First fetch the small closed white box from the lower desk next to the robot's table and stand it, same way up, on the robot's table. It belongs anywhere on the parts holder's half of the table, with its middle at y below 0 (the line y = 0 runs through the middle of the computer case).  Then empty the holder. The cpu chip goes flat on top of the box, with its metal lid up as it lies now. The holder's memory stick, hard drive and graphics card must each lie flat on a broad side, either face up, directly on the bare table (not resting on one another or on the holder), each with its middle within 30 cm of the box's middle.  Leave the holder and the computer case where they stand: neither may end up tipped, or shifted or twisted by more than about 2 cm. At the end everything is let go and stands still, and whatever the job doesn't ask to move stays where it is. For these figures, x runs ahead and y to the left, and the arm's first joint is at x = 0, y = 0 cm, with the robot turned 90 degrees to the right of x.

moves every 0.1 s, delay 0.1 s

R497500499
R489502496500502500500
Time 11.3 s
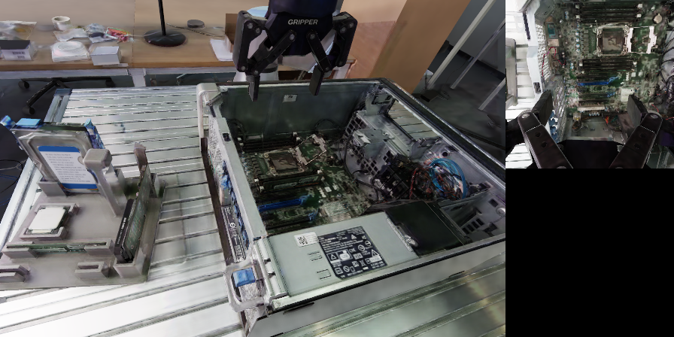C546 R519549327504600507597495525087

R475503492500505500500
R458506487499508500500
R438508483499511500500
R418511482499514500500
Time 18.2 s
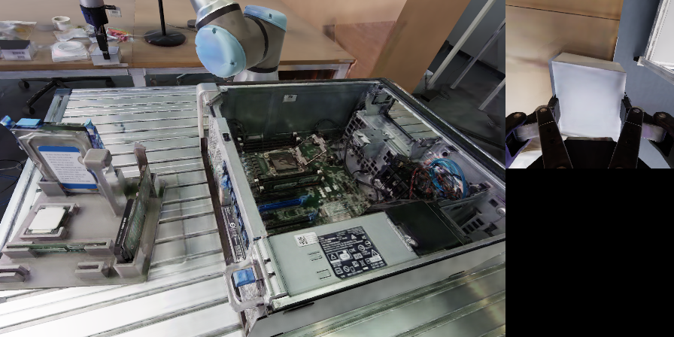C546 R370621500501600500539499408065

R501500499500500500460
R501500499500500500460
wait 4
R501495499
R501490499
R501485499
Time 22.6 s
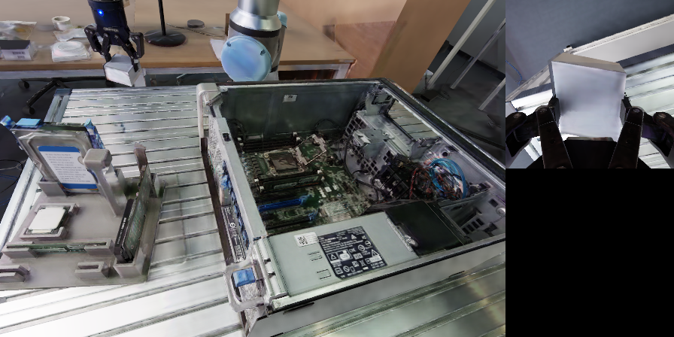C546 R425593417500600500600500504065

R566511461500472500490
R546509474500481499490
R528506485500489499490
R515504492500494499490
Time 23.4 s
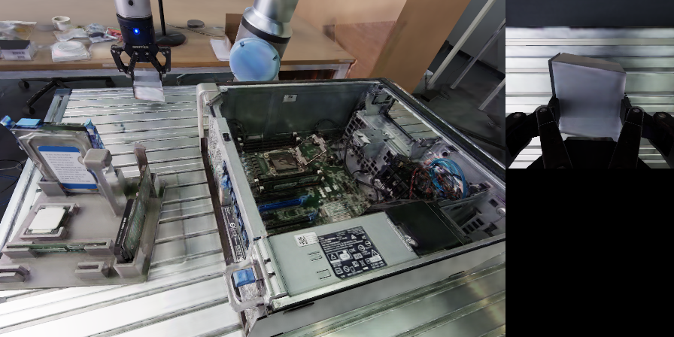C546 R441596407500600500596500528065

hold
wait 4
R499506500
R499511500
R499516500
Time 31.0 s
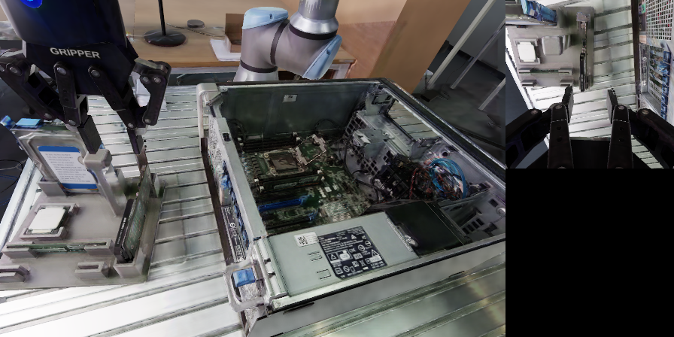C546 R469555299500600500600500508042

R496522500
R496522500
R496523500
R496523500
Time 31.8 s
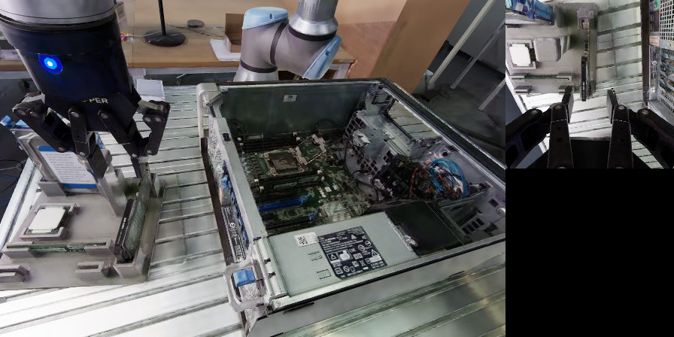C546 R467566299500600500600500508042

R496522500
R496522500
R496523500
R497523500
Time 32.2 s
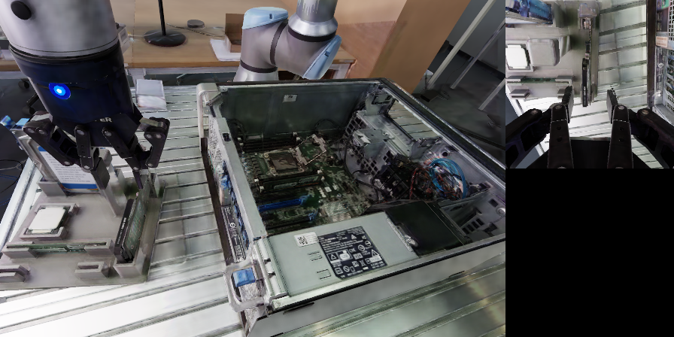C546 R466571299500600500600500508042

R497523500
R497523500
R498523500
R498523500
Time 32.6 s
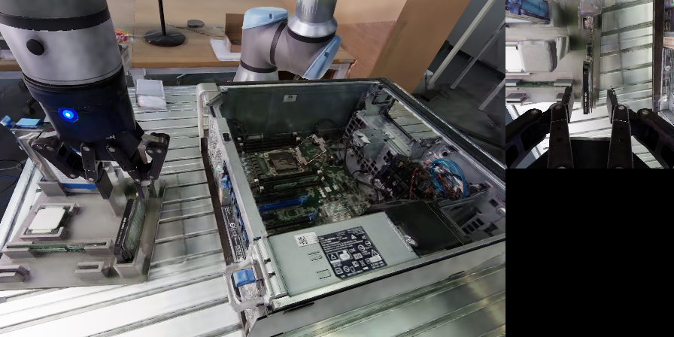C546 R466577299500600500600500508042

R499523500
R499523500
R499523500
R499522500
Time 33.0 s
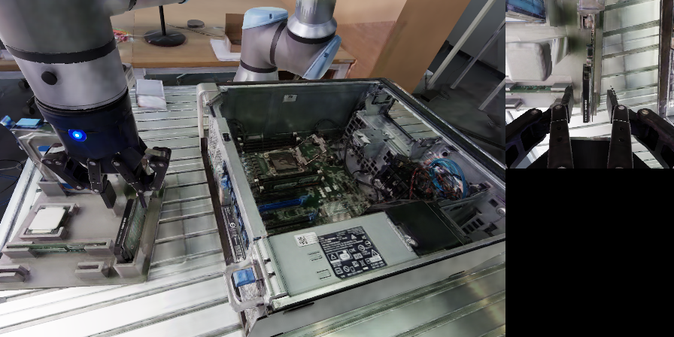C546 R466583299500600500600500508042

R499521500
R499518500
R499516500
R499511500500501500460
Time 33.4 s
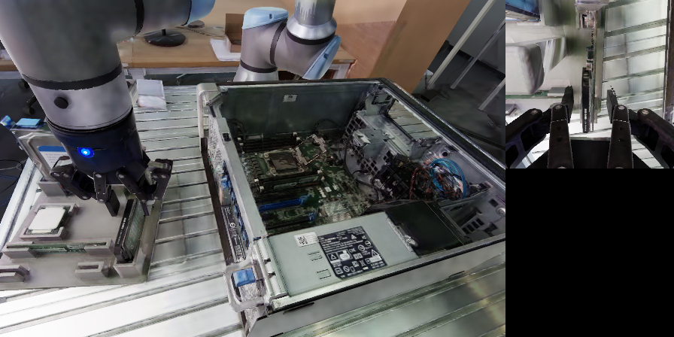C546 R466587299500600500600500508042

R499507500500501500460
R500504500500501500460
hold
R500501500500500500471
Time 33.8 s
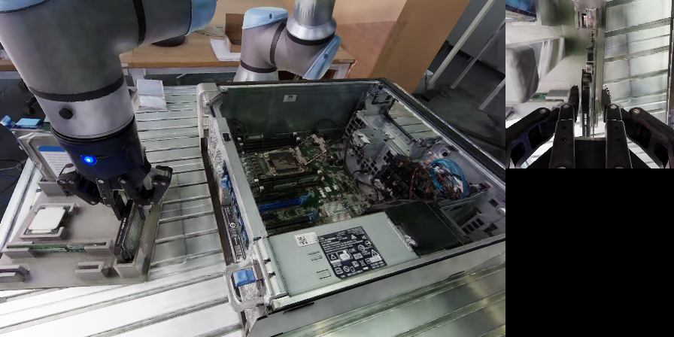C546 R466589299500600500600500508015

R500500500500500500485
R500500500500500500485
R500500500500500500485
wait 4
R500494500
R500488500
R500482500
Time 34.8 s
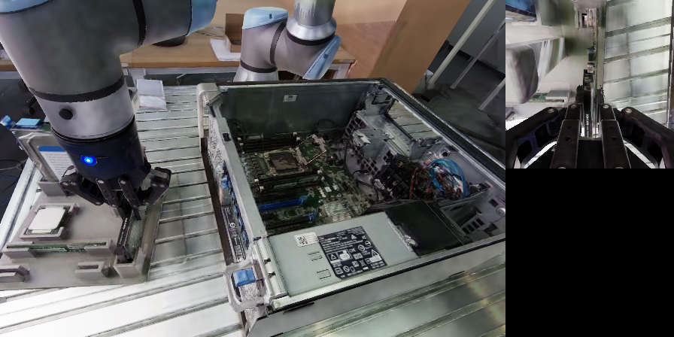C546 R466588299500600501600500508015

R500477500
R499474499
R499473499
R500473500
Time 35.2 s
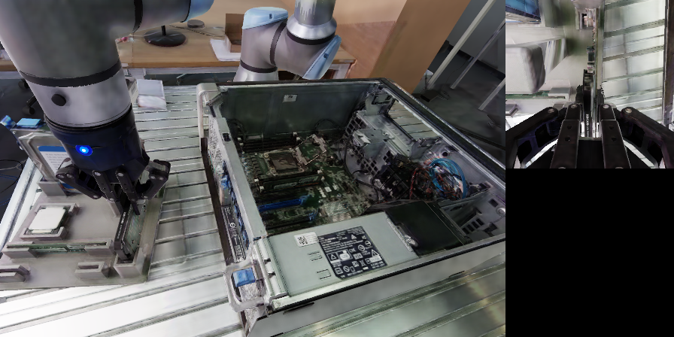C546 R466583299500600501600500508015

R502473500
R506475501500496500490
R509476502500492500490
R513478503500488500490
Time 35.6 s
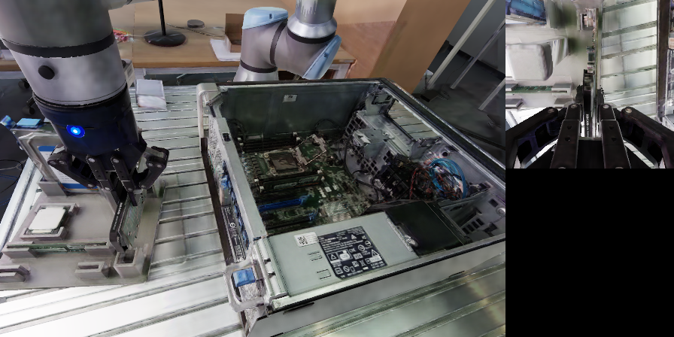C546 R467578300500600501599500510015

R516480504499485500490
R517482505499484500490
R519483505499484500490
R515487504500488500490
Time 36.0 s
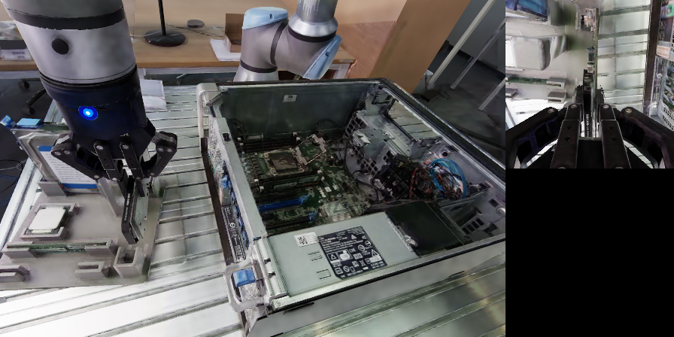C546 R470574300500600501598500521015

R511491503500492500490
R506494502500495500490
R503496501
R502497501
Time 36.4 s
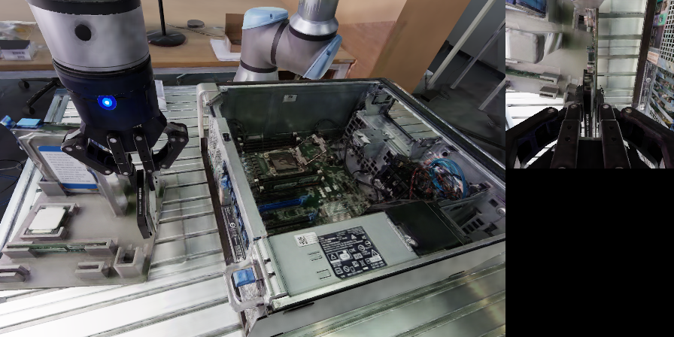C546 R472572301500600501596500527015

R501497500
R501498500
hold
hold
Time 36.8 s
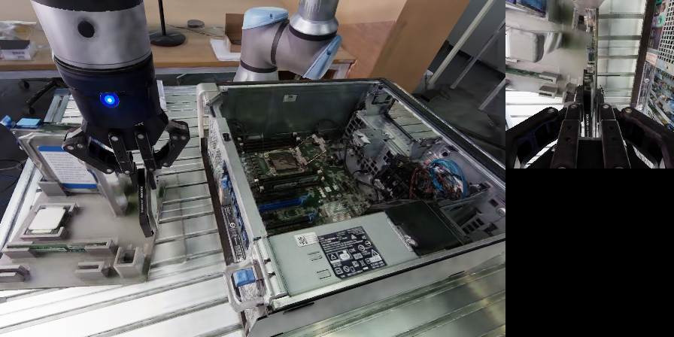C546 R473572301500600501596500528015

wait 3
R494500509
R482499535
R468500572
R459503610501500499490
R466503597
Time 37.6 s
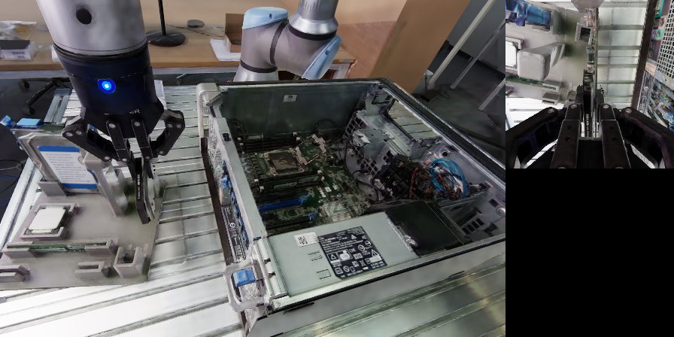C546 R468571312500600501596500528015

R471509617501500498490
R482516627
R489515602
R499521605500500498490
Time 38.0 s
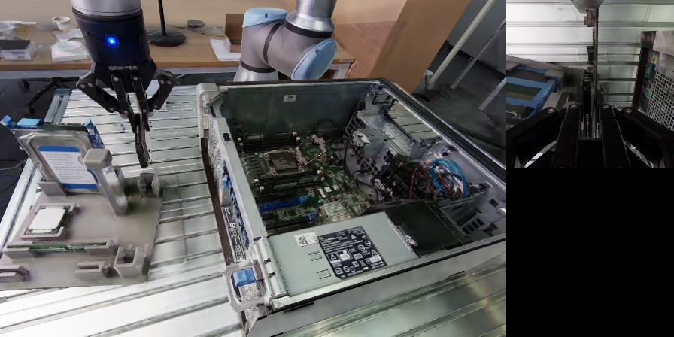C546 R461573341502600501596498528015

R507524593
R510522577
R509517554
R507511532
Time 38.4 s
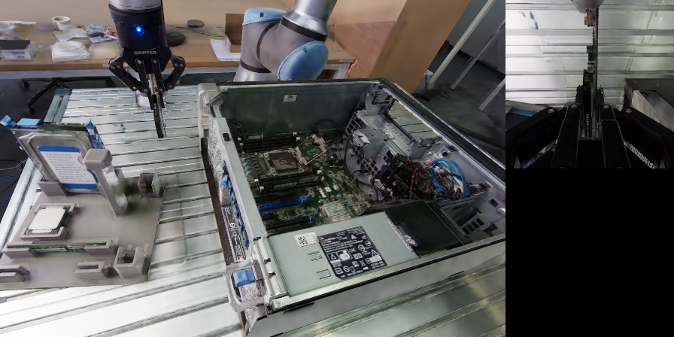C546 R463579363503600501596497528015

R504506517
R502504508
R501502504
R500501502
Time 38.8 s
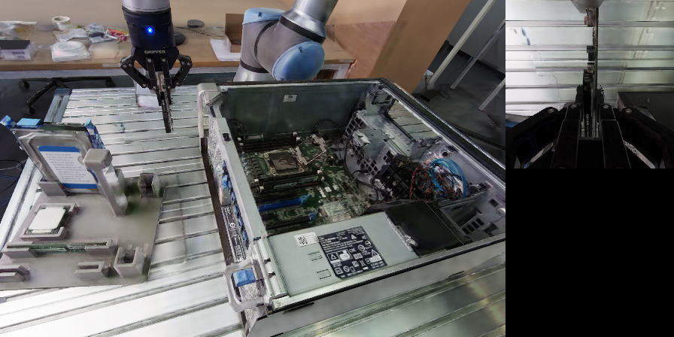C546 R464580366503600501596497528015

hold
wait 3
R498504499502500492490
R496508498505500484490
R495512498507500477490
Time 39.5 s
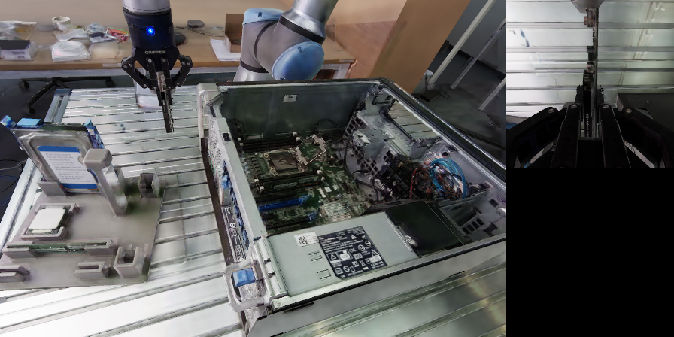C546 R463581366508600503596491528015

R493515498508500472490
R493516498509500469490
R493516498510500468490
R493516497510500468490
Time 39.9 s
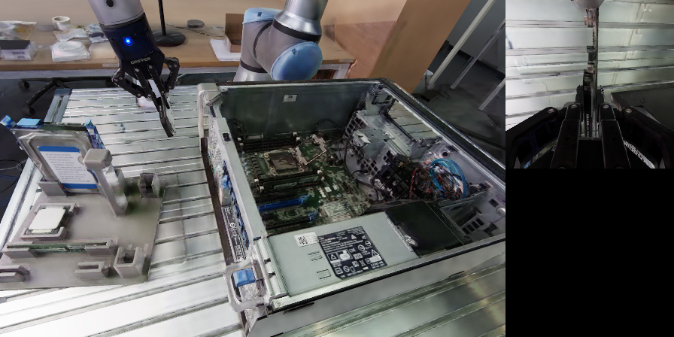C546 R462584365529595509591469527015

R492516497510500468490
R492516497510500468490
R492516497510500468490
R492516498510500468490
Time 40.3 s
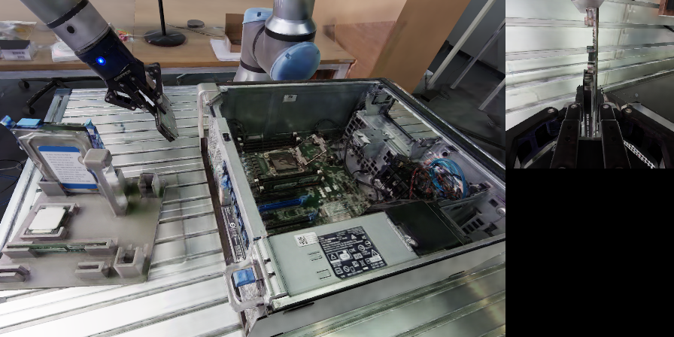C546 R460588365553583516580444523015

R492516498510500467490
R492516498510501467490
R492516498510501467490
R494515498508500474490
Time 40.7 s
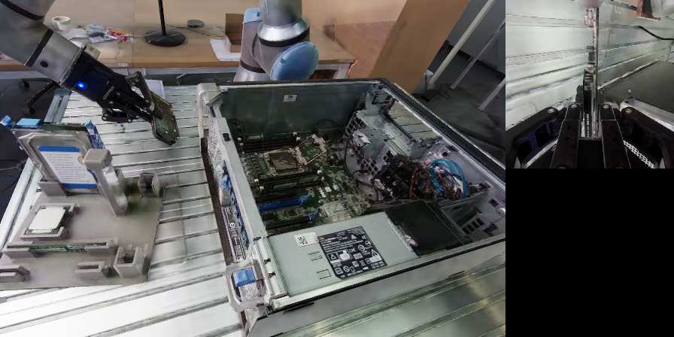C546 R458592364576561522559421517015

R495514498506500481490
R497513499503500489490
R498513499502500494490
R499510500501500497518
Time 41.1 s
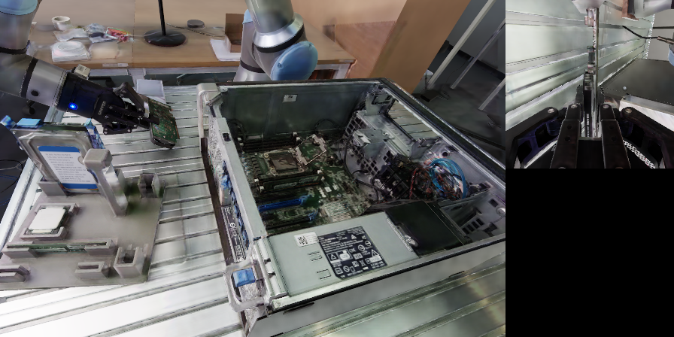C546 R457595364582551524549414514015

R499507500501500498518
R500504500500500499518
R500502500500500499518
R500501500500500500510
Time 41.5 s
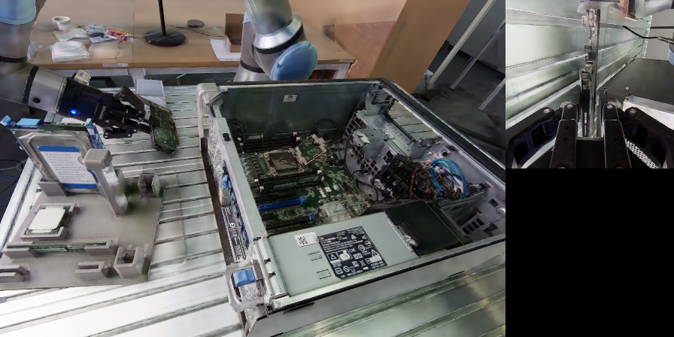C546 R457597364583550524548413514033

hold
hold
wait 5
R500501500498500507500
R500503500495500515500
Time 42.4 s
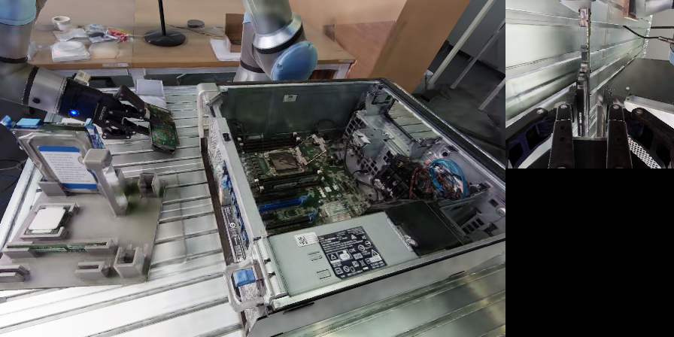C546 R457597364583550524548414514033

R497503499494500519500
R493503498494500520500
R488502496495500515500
R484501495497500510500
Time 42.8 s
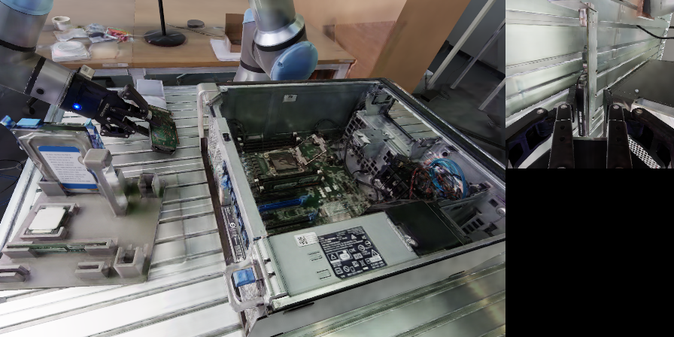C546 R456598364574563522561422517033

R481500494498500505500
R479500494
R479496494498500505500
R482492495498500508500
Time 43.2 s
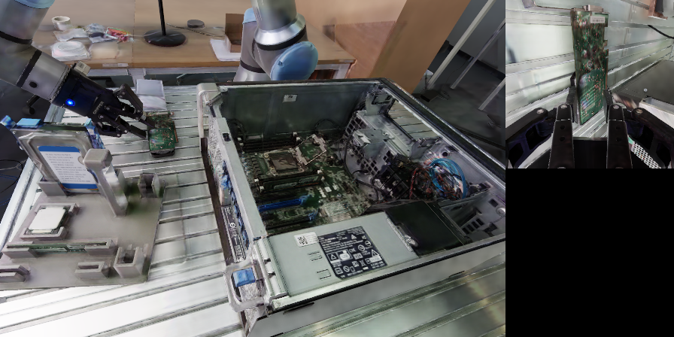C546 R451598362571567521565426519033

R487487496496500513500
R490482497495500517500
R494480498494500519519
R496478499494500520519
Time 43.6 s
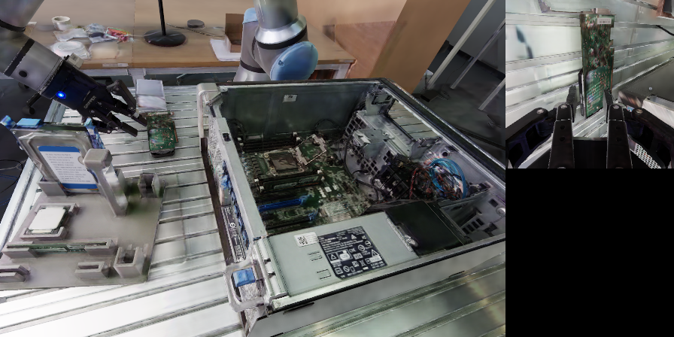C546 R448595361564575519572434521033

R498477499494500521519
R498477500494500521519
R499477500494500521506
R499476500494500520500
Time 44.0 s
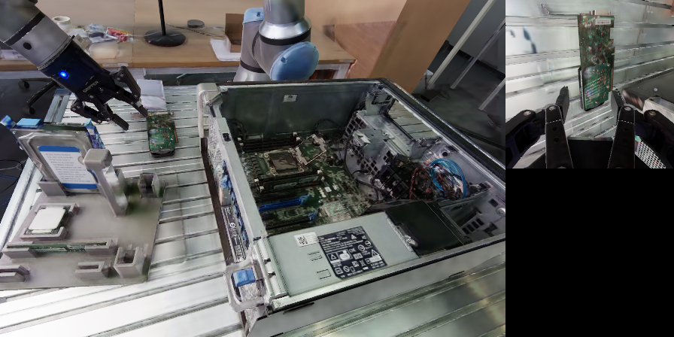C546 R448590361550585515582448524052

R499476499494500520500
R498476499494500520500
R499482499495500515500
R499487500497500511500
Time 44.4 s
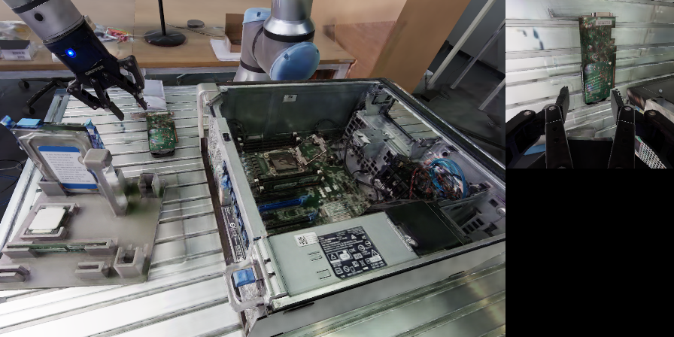C546 R447584361534594510590465526052

R500493500498500506500
R500496500499499503500
R500498500
hold
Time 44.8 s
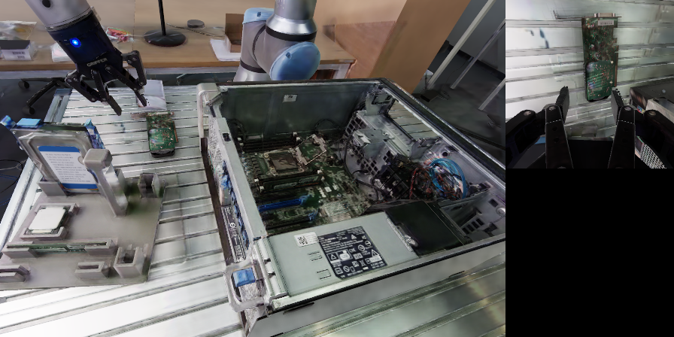C546 R447583361530595509591468526052

hold
hold
hold
hold
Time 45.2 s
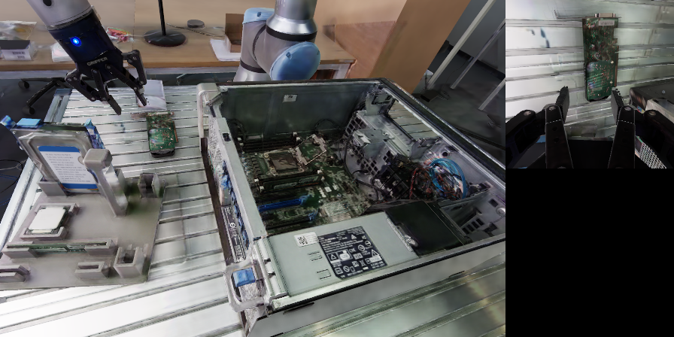C546 R447583361530595509591469527052

hold
R499499499500499500500
R497497497498495501500
R494494492496489502500
R490490487494482503500
R485486481492474504500
R482481476490467505500
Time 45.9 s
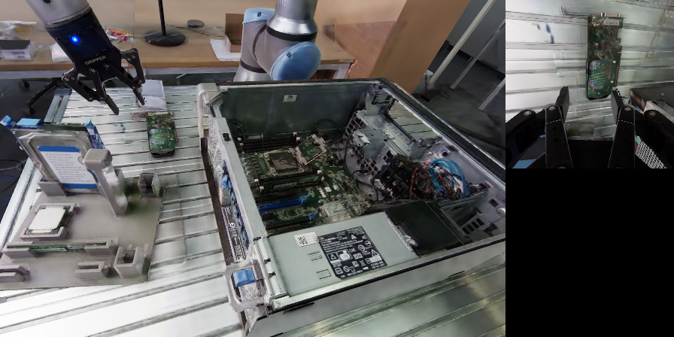C546 R445581358527596509587472541052

R479477471489461506500
R478474467488456507500
R477472464488452507500
R477470461488450508500
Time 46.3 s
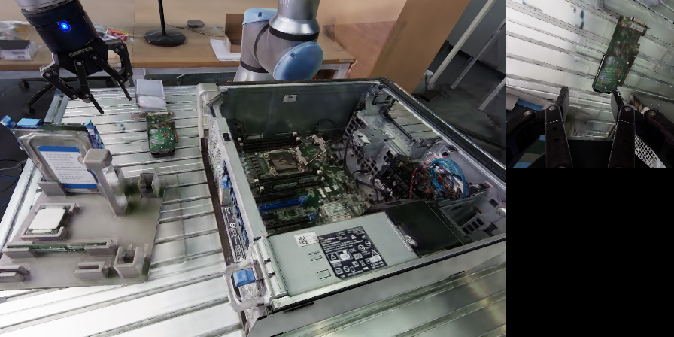C546 R440575351519598507568482571052

R478468460489448508500
R480467459490448509500
R482467460491450509500
R484468462492453508500
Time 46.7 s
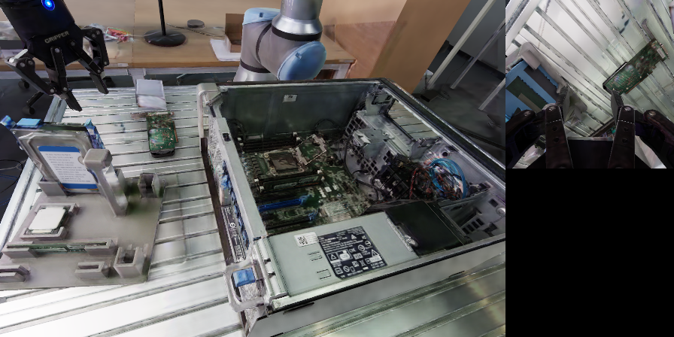C546 R436568343510599505537492592052

R487471465493457508500
R489474469495462507500
R492479474496469506500
R494484481497477504500
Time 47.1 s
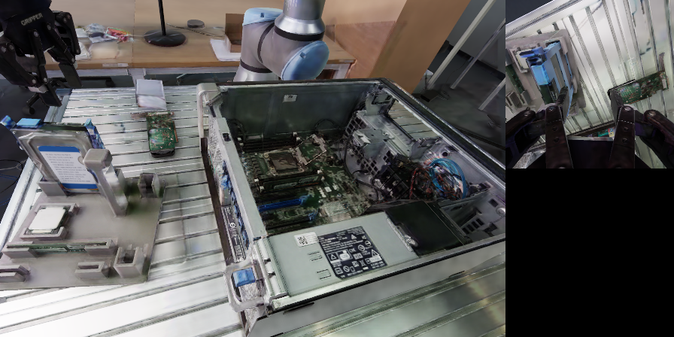C546 R433561335503600501504498600052

R496490487498485503500
R497494492499492502500
R498497496500496501500
R499499498
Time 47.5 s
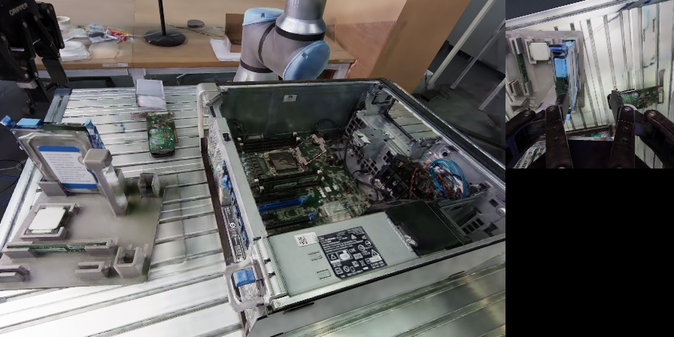C546 R432559332500600500491500600052

hold
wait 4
R501502495
R503503489
R504505484
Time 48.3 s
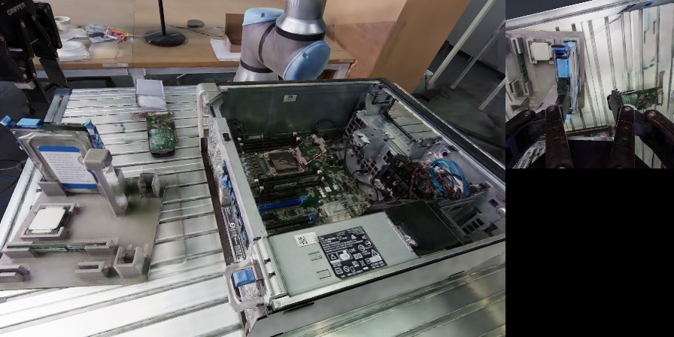C546 R432559330500600501491499600052

R505506480
R506506479
R506507478
R506510480
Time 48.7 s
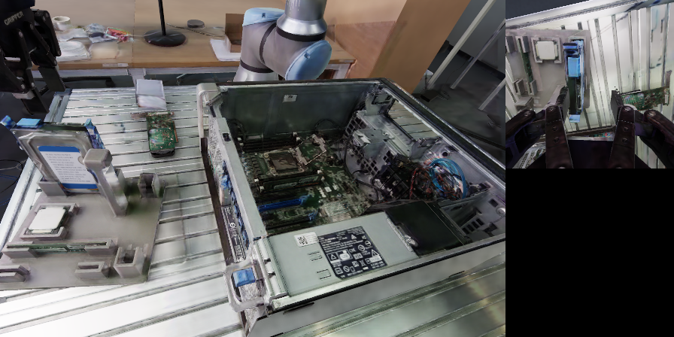C546 R433560326500600501491499600052

R505513483
R504517488
R502520492
R501522496
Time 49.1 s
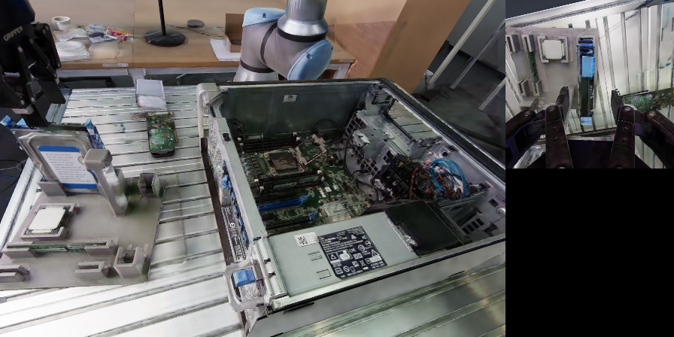C546 R434563322500600501491499600052

R501524498
R501524499
R501524500
R501521500
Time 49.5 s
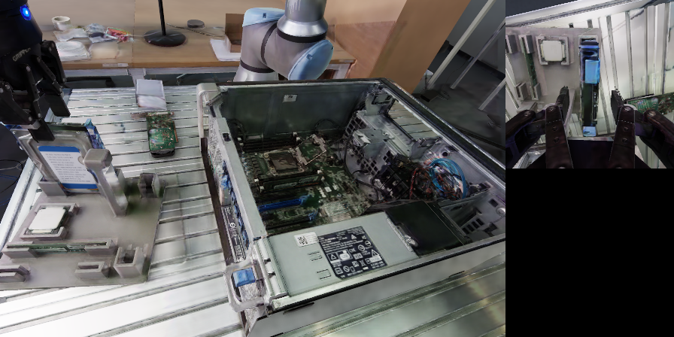C546 R434569322500600501491499600052

R500518500
R500513500499500500460
R500508500500500500460
R500505500500500500460
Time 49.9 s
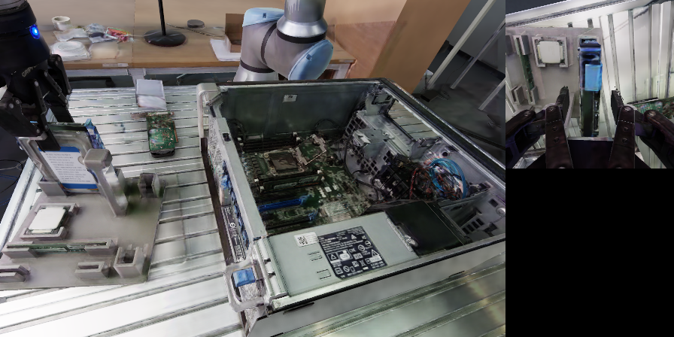C546 R434573322500600500491500600045

R500503501
R501502501500500500461
R501501501500500500475
R501501501500500500475
